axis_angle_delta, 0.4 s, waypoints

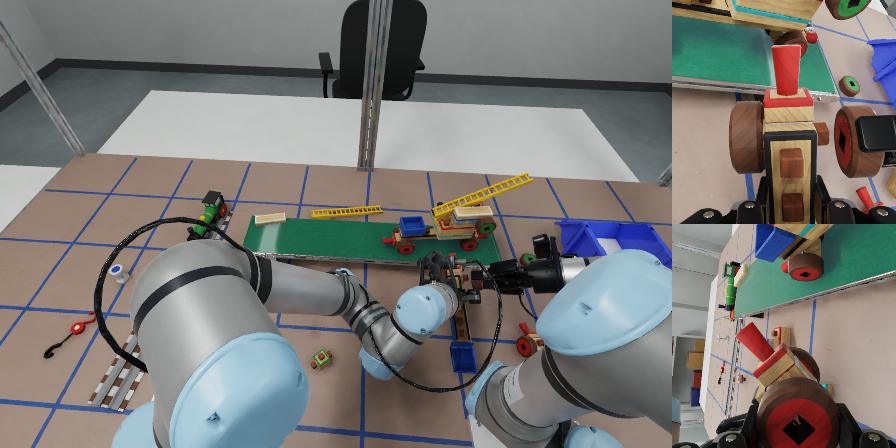R 375 -265 188, 17 87 -46, 9 -48 -87, 52. L 350 -215 162, 55 -48 -68, -21 -87 45, 32. Camera -110 57 897, 67 3 -74, 6 -100 1

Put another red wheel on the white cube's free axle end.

right position: 0.7 0.4 -0.1; rotation: -0.03 -0.50 0.87 0.2; gripper: 1.1
left position: 0.0 0.0 0.0; rotation: 0.91 0.40 0.13 0.1; gripper: 0.0
